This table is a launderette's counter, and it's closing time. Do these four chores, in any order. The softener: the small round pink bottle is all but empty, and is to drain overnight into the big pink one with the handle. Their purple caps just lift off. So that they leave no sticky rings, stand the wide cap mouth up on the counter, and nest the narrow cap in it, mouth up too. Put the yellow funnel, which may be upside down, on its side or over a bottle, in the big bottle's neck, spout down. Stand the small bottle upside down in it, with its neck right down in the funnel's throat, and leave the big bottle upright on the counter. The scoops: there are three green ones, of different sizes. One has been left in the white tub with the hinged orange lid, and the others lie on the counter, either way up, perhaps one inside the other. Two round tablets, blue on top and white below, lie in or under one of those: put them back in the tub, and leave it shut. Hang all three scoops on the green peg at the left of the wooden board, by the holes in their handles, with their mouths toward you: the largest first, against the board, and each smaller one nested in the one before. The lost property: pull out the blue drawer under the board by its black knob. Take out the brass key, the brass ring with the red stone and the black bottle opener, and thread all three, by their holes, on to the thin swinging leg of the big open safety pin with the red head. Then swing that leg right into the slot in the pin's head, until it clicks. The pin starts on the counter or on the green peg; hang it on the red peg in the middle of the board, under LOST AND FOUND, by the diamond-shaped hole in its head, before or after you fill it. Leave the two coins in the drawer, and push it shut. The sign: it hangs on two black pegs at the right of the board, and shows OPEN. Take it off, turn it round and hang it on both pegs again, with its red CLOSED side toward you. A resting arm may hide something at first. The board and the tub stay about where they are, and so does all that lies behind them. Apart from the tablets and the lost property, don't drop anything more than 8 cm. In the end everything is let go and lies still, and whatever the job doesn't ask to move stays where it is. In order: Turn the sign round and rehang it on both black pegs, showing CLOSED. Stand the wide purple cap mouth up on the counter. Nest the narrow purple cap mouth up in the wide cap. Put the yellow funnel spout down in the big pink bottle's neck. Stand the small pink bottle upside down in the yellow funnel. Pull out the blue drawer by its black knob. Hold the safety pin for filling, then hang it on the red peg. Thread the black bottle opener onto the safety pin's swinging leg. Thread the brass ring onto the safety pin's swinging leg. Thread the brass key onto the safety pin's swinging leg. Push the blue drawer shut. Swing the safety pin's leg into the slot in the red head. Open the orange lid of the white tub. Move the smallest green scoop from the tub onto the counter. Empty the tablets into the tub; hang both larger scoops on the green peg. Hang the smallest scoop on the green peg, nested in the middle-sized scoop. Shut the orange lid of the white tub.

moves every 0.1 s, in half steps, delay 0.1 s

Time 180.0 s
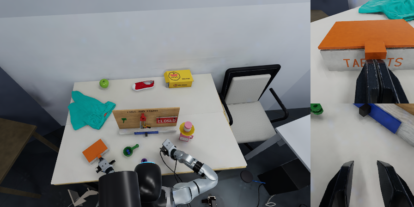C557 R511780349440558555567499574029e572741294 L410782334435518574575500566000e430760259

L465418546
L457428554
L449442555
L447452551
L454466540e492494536
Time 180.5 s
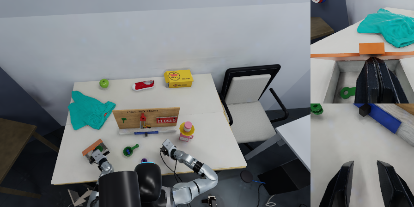C557 R511780349440558555567499574029e572741294 L402767346435518574575499566000e423755266

L458478534e498498534
L462486532
L464488530
L469488524
L477490515
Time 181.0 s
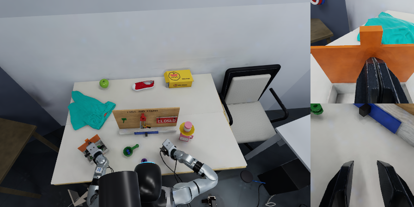C557 R511780349440558555567499574029e572741294 L395765353435518574575499566000e422754272

L481492513
L483492513
L483492515
L483494515
L483492515
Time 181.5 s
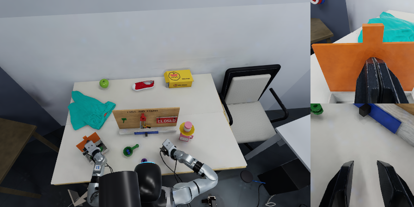C557 R511780349440558555567499574029e572741294 L392766355435519574575499566000e422754275

L485492515
L489490509
L494490506
L496488504
L496488504
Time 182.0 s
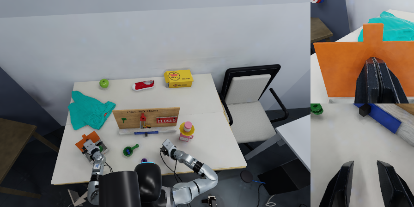C557 R511780349440558555567499574029e572741294 L391766357435519573575499566000e423754277

L496488504
L496488504
L498490504
L498492502
L498494500
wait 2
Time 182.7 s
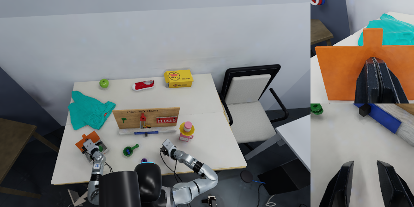C557 R511780349440558555567499574029e572741294 L390765357435518573575499567000e422754277

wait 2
L530496496492504498540
L561494489486506493540
L563496491484508491540
L566502506479512485530
L569506518471514482517
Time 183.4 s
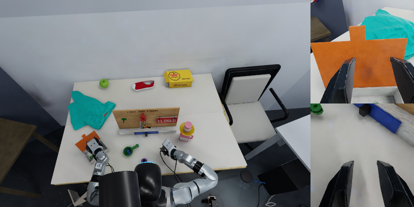C557 R511780349440558555567499574029e572741294 L399763356438526574577502564054e422753277

L555508517477512485506
L550518503473514485500
L550518495469516482500
L555510487465520478500
L549510477463520476500
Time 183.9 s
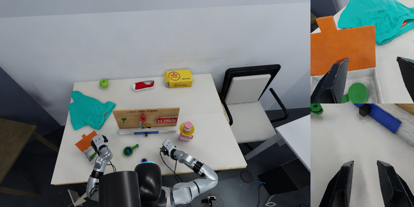C557 R511780349440558555567499574029e572741294 L411764358450547573583504555060e421749282

L536520466463520476500
L526526461463520476500
L500542454465518476500e491490483
L487550453469516478500e493496480
L482546459475512481500
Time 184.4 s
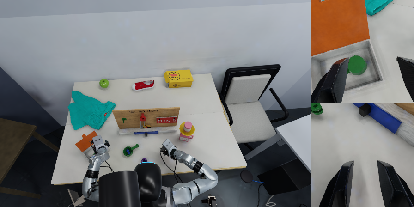C557 R511780349440558555567499574029e572741294 L413770349468571562590504542060e418744281

L483536475483510487500
L487534485487508489500
L485532489490504491500
L483526489492502496500e506514502
L486524491492502496500e508516504
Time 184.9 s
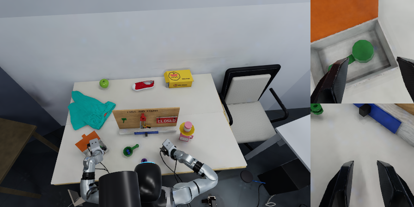C557 R511780349440558555567499574029e572741294 L410777345477579557593500537060e417744279

L488518493494502498500
L488516493494502498500
L492518494494502496500
L492520494492502496500
L494514494494500498500
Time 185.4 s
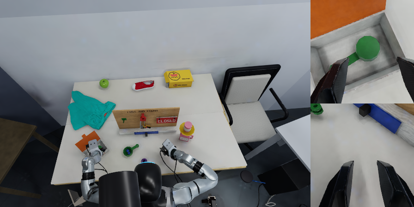C557 R511780349440558555567499574029e572741294 L408780345480581555594499535060e418746279

L496508496
L500504496
L500504496
L500504498
hold
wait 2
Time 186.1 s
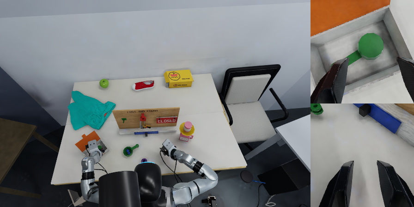C557 R511780349440558555567499574029e572741294 L408781344480582554593500536060e418745280

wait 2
L497514510496500498500
L493526518492498496500
L489530515490496497500
L491534510490496497500
L494530508492496500500
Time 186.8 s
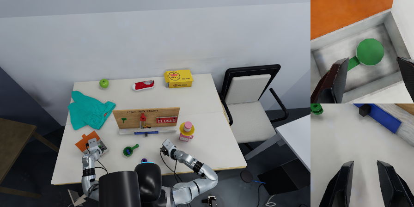C557 R511780349440558555567499574029e572741294 L407785347481584550593498537060e419745284

L494526508494498500500
L496520506
L496518506
L498518508
L498518508
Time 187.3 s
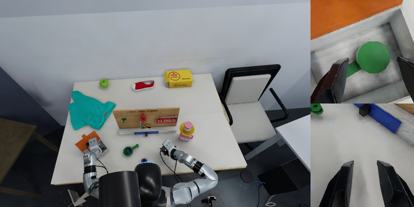C557 R511780349440558555567499574029e572741294 L406788349481586548593499538060e420745287

L498516508
L500510506
L500506504
L502502502500500500471
L502500502500500500471
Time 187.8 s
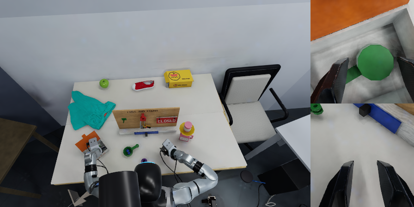C557 R511780349440558555567499574029e572741294 L405791350481586548592499538048e420745288

L504500502500500500484
L504500502500500500490
L502500502500500500490
L502500502500500500490
hold
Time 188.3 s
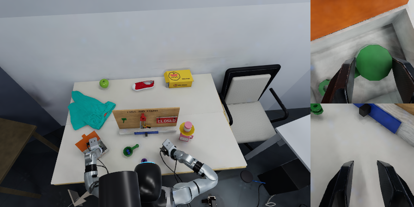C557 R511780349440558555567499574029e572741294 L405791350481586548592499538043e421745288

hold
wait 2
R530500504 L500480500
R560500507 L500460500
R561496511 L504458500
R559492513 L506452502
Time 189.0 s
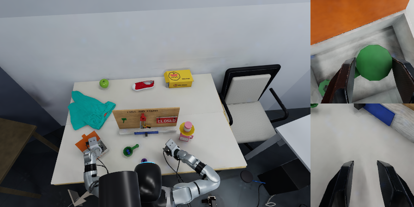C557 R519780350440559555568500574029e574738291 L405786350480586547592501539043e420744289

R567492514 L504448502
R563494513 L504454502
R534494510 L504468500
R512494507 L504476498
R506498504 L502474500
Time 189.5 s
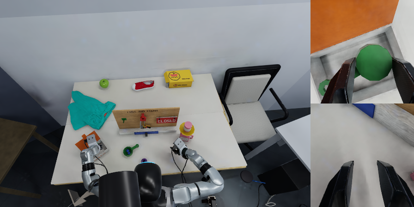C557 R528780351439557555567500574029e576735288 L405778350480586547592501538043e419740289

R506500502 L502474500e492478498
R506498504 L520484499500516498490e489478489
R504498502 L542494496500532498490
R504500502 L562502497500544496490
L560500497500546498490
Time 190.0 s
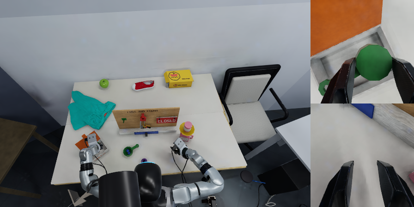C557 R528780351440557555567500574029e576734288 L411775350489586550597498524043e418737288

L556500495500544502490
L558502493500544502490
L568502494500544502490e492480492
L572500494500544502490e494480496
L583502492500544500490
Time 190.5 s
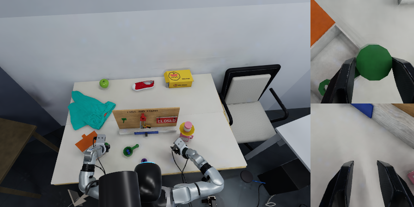C557 R528780351440558555567499574029e576734288 L423775349503586552600501492042e417735287

L593504491498544496490
L562500495500530498490
L560500493500526500490
L566502494500528500490
L568500494500528500490
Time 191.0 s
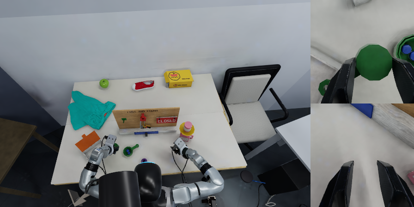C557 R528780351440558555567499574029e576734288 L440775348518585549594499466042e418735289

L571502492498528500490e509494521
L577502490498528500490e511494525
L583504488498528498490
L581508486496528498490
L583506486496530498490
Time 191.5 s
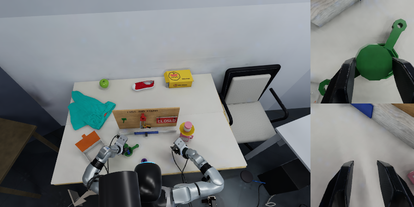C557 R528780351440558555567499574029e576734288 L456775347528585544584500446042e421735295

L577504488498530498490
L577506488498530500490e524496533
L579506488498532500490e526492537
L567506490498528500490
L569514488496532500490
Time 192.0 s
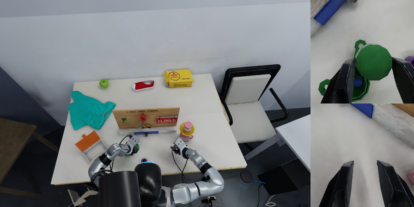C557 R528780351440558555567499574029e576734288 L474775345538586535569498428042e426736303

L570512494500534500490
L550510497500526500490
L544512498500526500490
L554514499500532500490
L562516499502540500490
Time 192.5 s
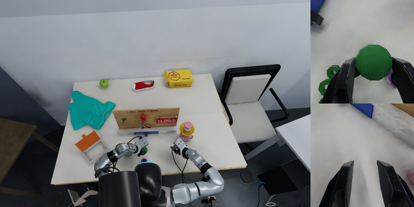C557 R528780351440558555567499574029e576734288 L487778343546586524549498413042e433736309

L556522499502542500490
L552524499502542500490
L552524499502542500490
L532516502502528500490
L522520503502520500490
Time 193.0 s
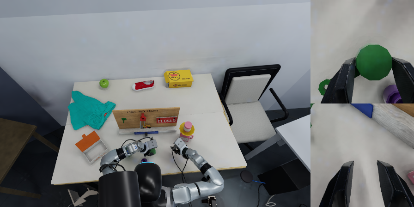C557 R528780351440558555567499574029e576734288 L498782342551585509521498402042e440735314

L520522503502516500490
L524522503502516500490
L516514505502512500490
L510512505502506498490
L506512504
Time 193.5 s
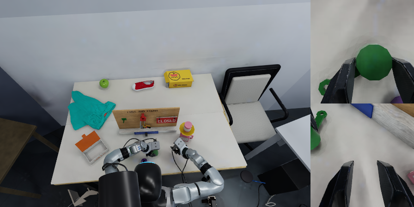C557 R528780351440558555567499574029e576734288 L501787342551586504513497401042e443736315

L506514502
L504514502
L504514502
L506514502
L506508502
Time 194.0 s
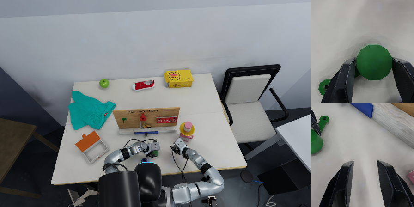C557 R528780351440558555567499574029e576734288 L501791342552585504512497401042e444738315

L504502504
L504500502
L504500502
L504498500
L504498500
L504498500
L504498500
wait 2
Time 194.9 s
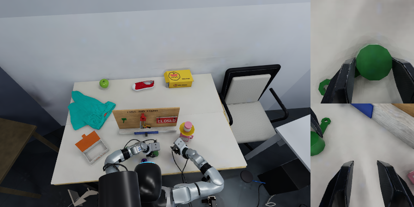C557 R528780351440558555567499574029e576734288 L502791342552585504512498401042e444738315

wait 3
L500500502502500500514
L500500502502500500514
L500500500500500500509
hold
hold
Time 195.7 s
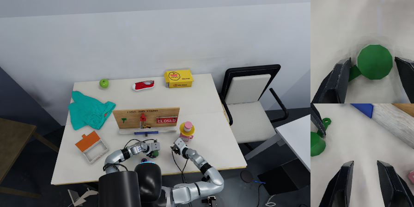C557 R528780351440558555567499574029e576734288 L502791342552585505512498401055e444738315

hold
L492480500
L484462499
L480448495
L484446491
L462458498496490508500
L440472505491480516500
